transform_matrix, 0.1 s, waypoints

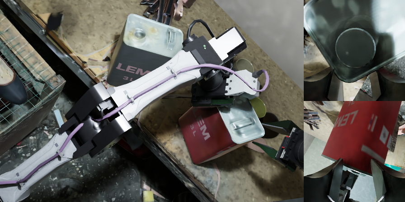R 297 -337 251, 42 33 -85, -91 17 -38, 49. L 368 -191 207, 4 -74 -67, -100 0 -7, 46. Camera -70 177 870, 47 -27 -84, 17 -90 39
right matrix: -0.016 -0.908 0.419 0.297 -0.930 0.167 0.327 -0.337 -0.367 -0.384 -0.847 0.251; gripper: 0.049
left matrix: -0.053 -0.998 0.044 0.368 -0.676 0.003 -0.737 -0.191 0.735 -0.069 -0.675 0.207; gripper: 0.046

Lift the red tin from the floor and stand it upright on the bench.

right matrix: 0.018 -0.892 0.452 0.302 -0.895 0.187 0.404 -0.317 -0.445 -0.412 -0.795 0.272; gripper: 0.044
left matrix: -0.076 -0.997 0.030 0.351 -0.651 0.027 -0.758 -0.211 0.755 -0.077 -0.651 0.229; gripper: 0.040
